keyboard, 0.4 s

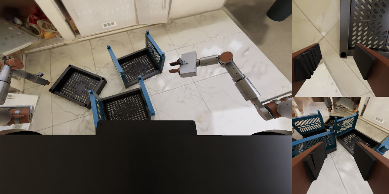R 160 618 446, -85 51 15, 18 0 98, 44. L -785 789 448, -6 97 25, 91 15 -38, 53. Base. Head 0 68. Camera 941, 0 93 37, 100 0 0

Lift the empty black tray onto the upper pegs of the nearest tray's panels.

L> a1 f44 s1
